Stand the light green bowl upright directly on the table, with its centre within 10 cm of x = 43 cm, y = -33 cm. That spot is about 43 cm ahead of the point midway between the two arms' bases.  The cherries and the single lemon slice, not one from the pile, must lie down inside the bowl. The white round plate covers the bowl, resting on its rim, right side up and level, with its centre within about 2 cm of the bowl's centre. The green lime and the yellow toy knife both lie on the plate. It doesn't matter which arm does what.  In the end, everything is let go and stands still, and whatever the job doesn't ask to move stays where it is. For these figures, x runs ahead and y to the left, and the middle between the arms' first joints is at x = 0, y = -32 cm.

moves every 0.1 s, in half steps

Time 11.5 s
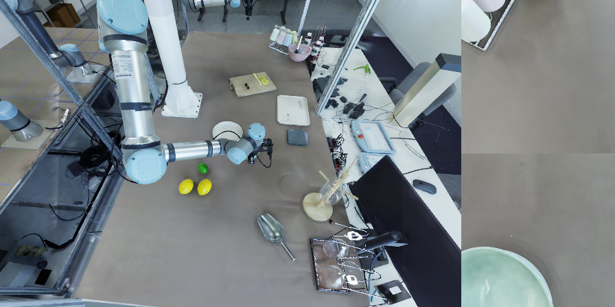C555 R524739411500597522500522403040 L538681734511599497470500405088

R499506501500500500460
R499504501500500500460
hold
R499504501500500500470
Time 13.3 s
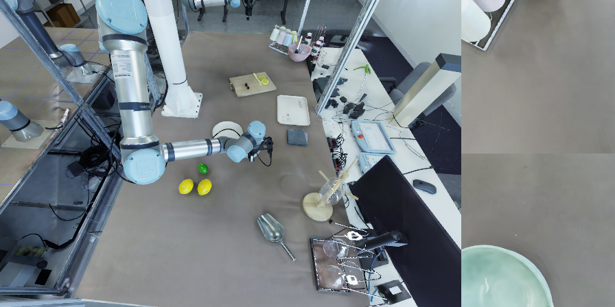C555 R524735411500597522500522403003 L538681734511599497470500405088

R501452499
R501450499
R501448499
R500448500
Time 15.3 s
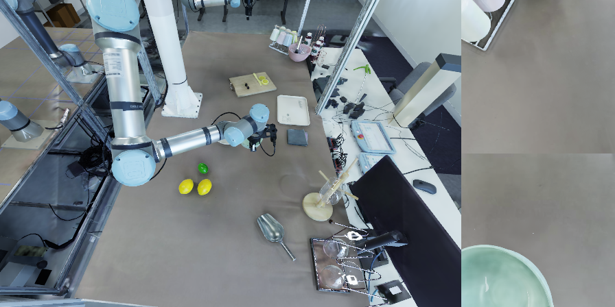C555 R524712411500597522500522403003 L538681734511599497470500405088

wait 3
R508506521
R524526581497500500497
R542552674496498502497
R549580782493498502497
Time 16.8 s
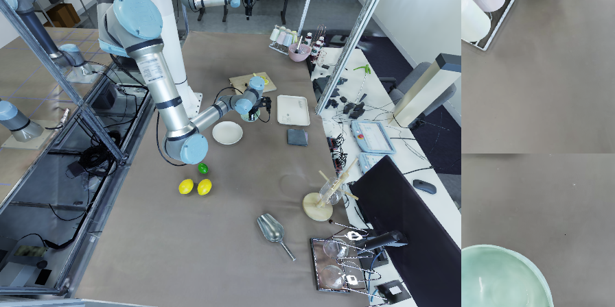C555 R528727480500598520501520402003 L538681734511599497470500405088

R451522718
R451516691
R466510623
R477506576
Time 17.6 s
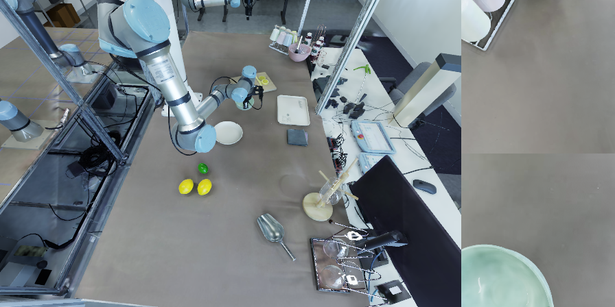C555 R521729507500597522500522403003 L538681734511599497470500405088

R499502504
R499502504
R500502503
hold
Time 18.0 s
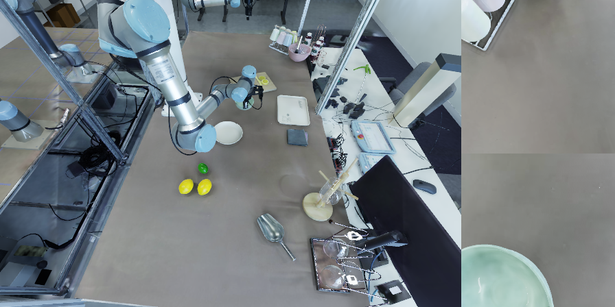C555 R521729508500597522500522403003 L538681734511599497470500405088

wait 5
R499512499
R499524499
R499530499
R499536499
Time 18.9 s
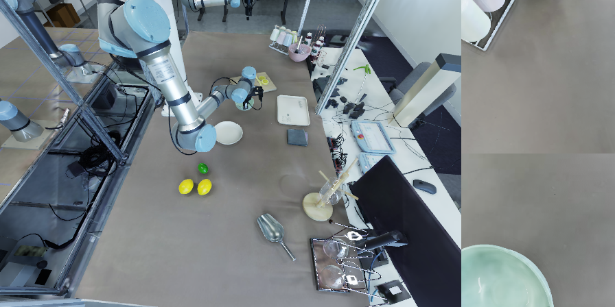C555 R521731508500597522500522403003 L538681734511599497470500405088

R499540499
R499542499
R500544497
R500536497
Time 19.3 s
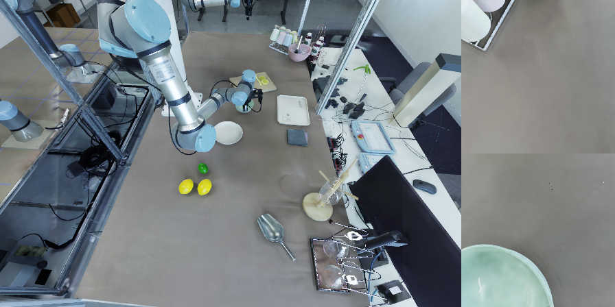C555 R521736508500597522500522403003 L538681734511599497470500405088

R500528497
R499518499
R500512500
R500506500
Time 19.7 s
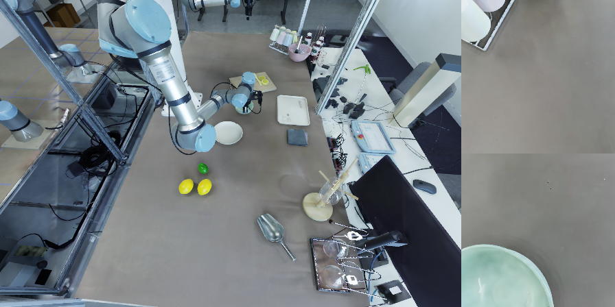C555 R521739508500597522500522403003 L538681734511599497470500405088

hold
R500502500500500500529
R500502500500500500529
R500502500500500500529
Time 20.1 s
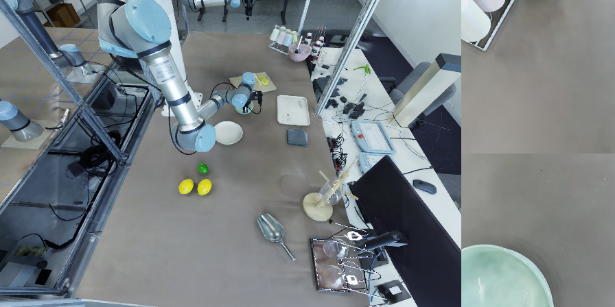C555 R521739508500597522500522403007 L538681734511599497470500405088

R500502500500500500529
R500500500500500500520
R500500500500500500506
hold
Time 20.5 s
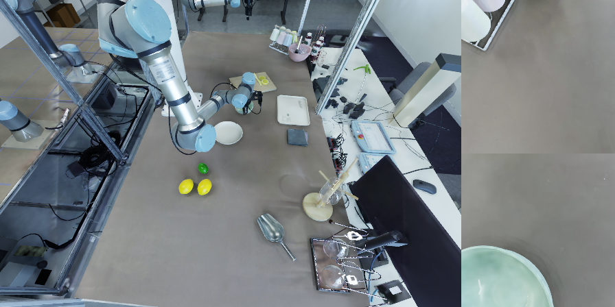C555 R521739508500597522500522403032 L538681734511599497470500405088

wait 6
R499488499
R498476496
R498466493
R501458490
R502454489
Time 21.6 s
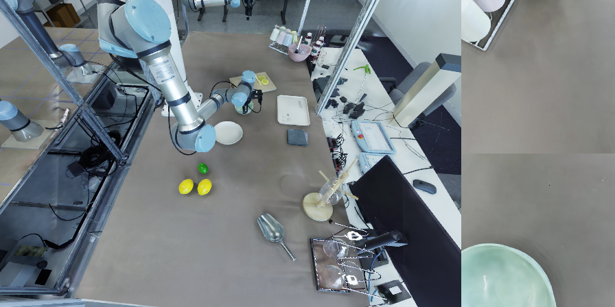C555 R521736507500597522500522403032 L538681734511599497470500405088

R501452490
R501450490
R501454490
R500454492
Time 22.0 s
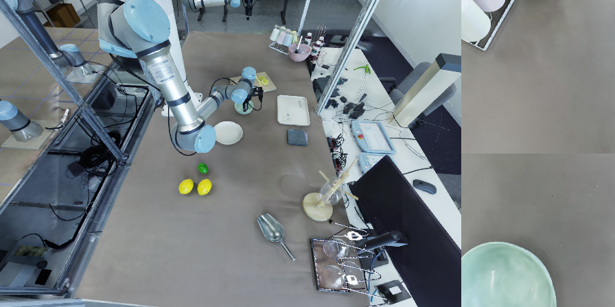C555 R521730506500597522500522403032 L538681734511599497470500405088

R501454493
R500462494
R501472496
R501482496
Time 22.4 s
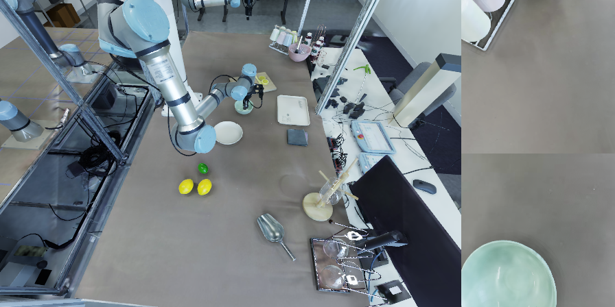C555 R521726506500598522500522402032 L538681734511599497470500405088

R501490496
R501494496
R501498499
hold
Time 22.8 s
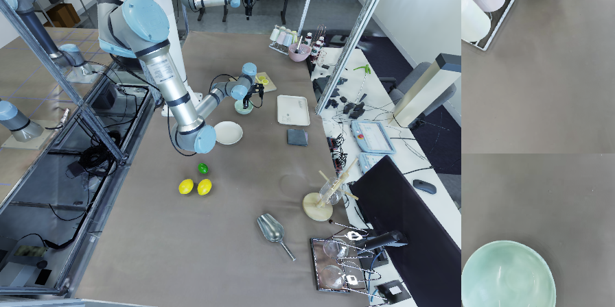C555 R521724506500597522500522403032 L538681734511599497470500405088

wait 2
R500506494
R496514478504502498500
R491528451507502498500
R482542419511504499500
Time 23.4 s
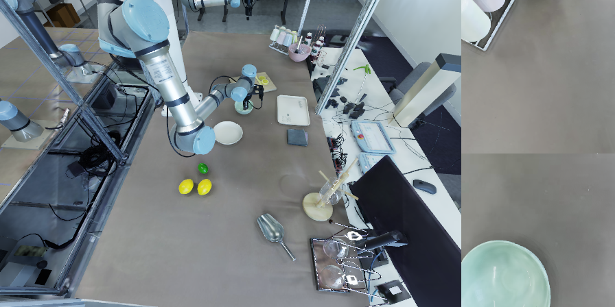C555 R521726503500597523500523403032 L538681734511599497470500405088

R471550387515504498500
R456556355520506499500
R442556329523506499500
R426550305525506499500
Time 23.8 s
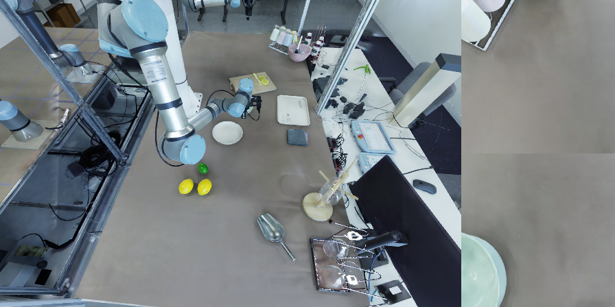C555 R516733487501595530498530405032 L538681734511599497470500405088

R409538291525506499500
R395524283525504499500
R384508283525504499500
R377494293524502500500
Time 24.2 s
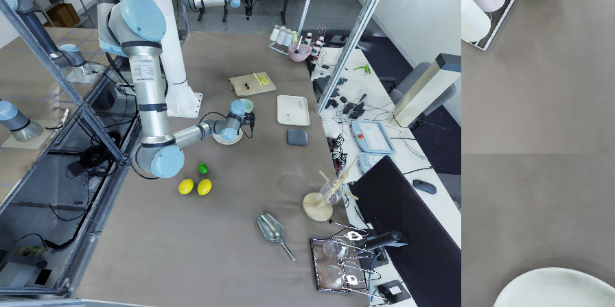C555 R505736462502591540496540409032 L538681734511599497470500405088

R378482310521502500500
R385474336518502501500
R399472365516502501500
R423476400511500499500
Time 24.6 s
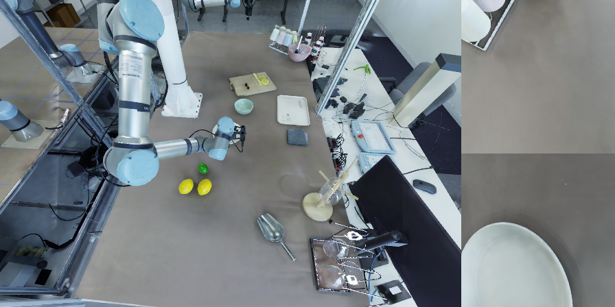C555 R491734441503588548495548412032 L538681734511599497470500405088

R449482437508500500500
R470490465
R484494482
R491498492
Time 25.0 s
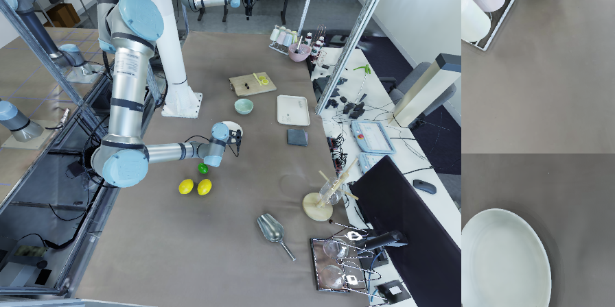C555 R487732435503587550495550414032 L538681734511599497470500405088

R496500496
hold
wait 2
L509504490501504501500
L533518457504516501500
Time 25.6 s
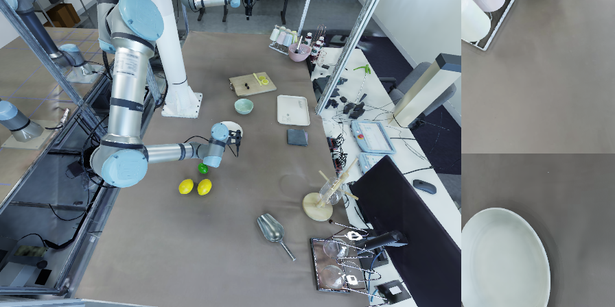C555 R486732435503586550495550414032 L539682734510599497470500405088

L565538405509534505500
L599566341512556508500
L619594268515576511500
L598582300512566508500
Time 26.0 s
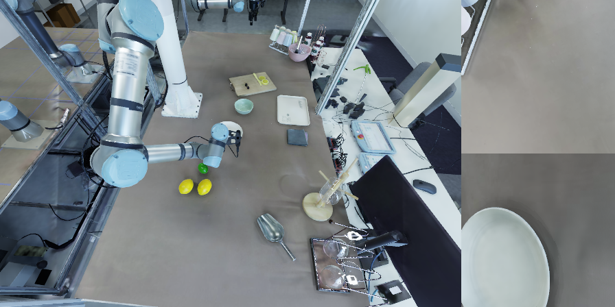C555 R486732435503586550495550414032 L549688718507600500452503413088

L594604245512576508500
L563580306507556507500
L557604247507568507500
L536580303505552507500
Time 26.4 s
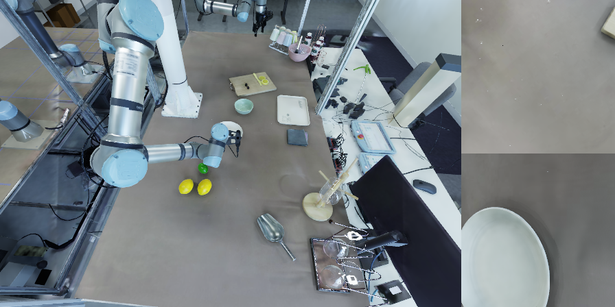C555 R486732435503586550495550414032 L558699691504600502430505429088

L526602243502564507500
L515580300502550504500
L498596249500560506500
L494574308499546504500
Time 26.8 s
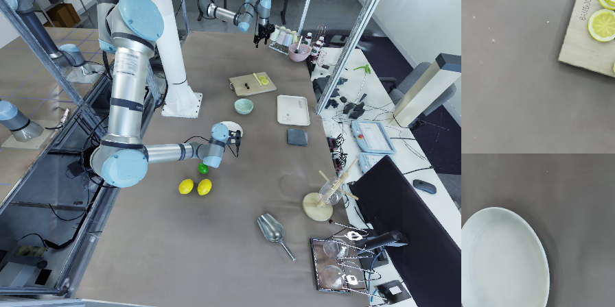C555 R486732435503587550495550414032 L561709665502600502415503447088

L478584277497550506500
L467582278496550504500
L464570305496542504500
L469552356497532503500
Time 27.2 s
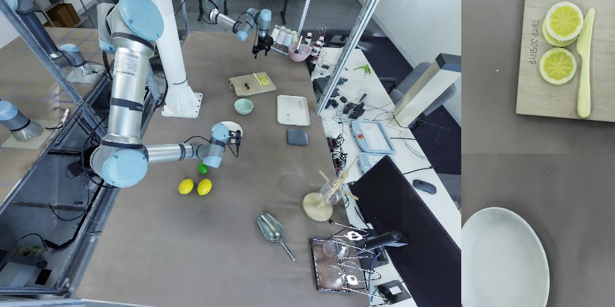C555 R486733435503587550495550414032 L558719640501600501406501465088

L477532409499520501500
L488518451499510501500
L493508475
L498504487
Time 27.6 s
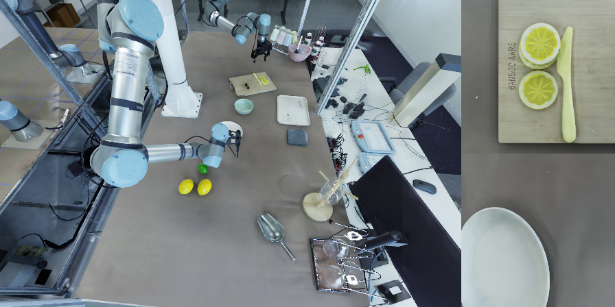C555 R486732435503586550495550414032 L556722631500600500404500471088

L498502493
L498502496
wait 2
L500504497500504500500
L507508495500512500500
L512516492500526500500
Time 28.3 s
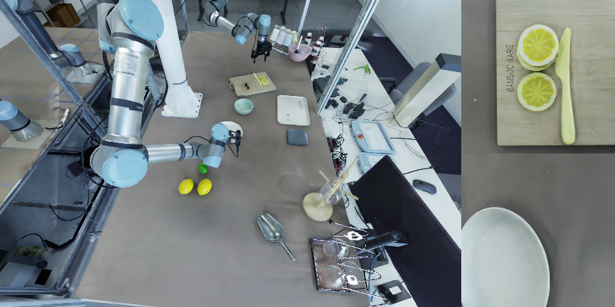C555 R486732435503586550495550414032 L556722631500600500404500473088

L521526489500542500500
L529534486500558500500
L535542483500570500500
L537548480500580500500
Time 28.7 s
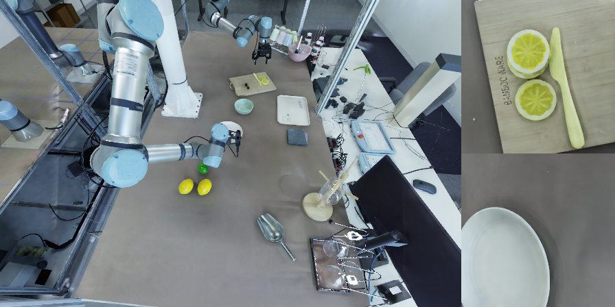C555 R486732435503586550495550414032 L559726629500600500400500494088

L539550478500586500500
L539550478500586500500
L537548480500584500500
L533544481500576500500
